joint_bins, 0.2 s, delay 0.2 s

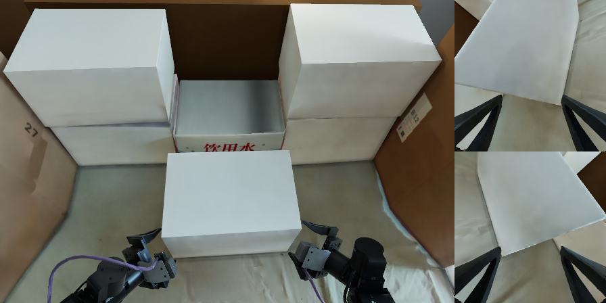R joints -1 33 12 -12 -39 -64, 221 -207 135, 66 62 -43, 72 -34 60, 90. L joints -39 30 10 -7 0 44, 201 148 134, 70 -56 -45, -69 -36 -62, 90. Camera -1 -2 941, 52 -2 -85, -1 -100 2

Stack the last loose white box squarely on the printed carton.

129 128 128 128 129 129 255 129 128 128 127 130 128 255
